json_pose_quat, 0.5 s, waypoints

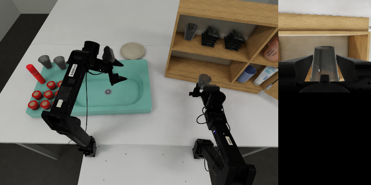R 324 -317 126, 97 -2 -22, 2 100 2, 54. L 313 116 243, 22 -78 -58, 97 26 1, 87. Camera -193 29 837, 54 1 -84, 1 -100 0
{"right": {"position": [0.324, -0.317, 0.126], "rotation": [0.623, 0.012, 0.782, 0.000], "gripper": 0.054}, "left": {"position": [0.313, 0.116, 0.243], "rotation": [0.366, 0.542, 0.705, -0.275], "gripper": 0.087}}

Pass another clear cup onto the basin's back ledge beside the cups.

{"right": {"position": [0.301, -0.208, 0.154], "rotation": [0.594, -0.241, 0.742, 0.199], "gripper": 0.040}, "left": {"position": [0.276, 0.047, 0.257], "rotation": [0.319, 0.635, 0.619, -0.334], "gripper": 0.088}}
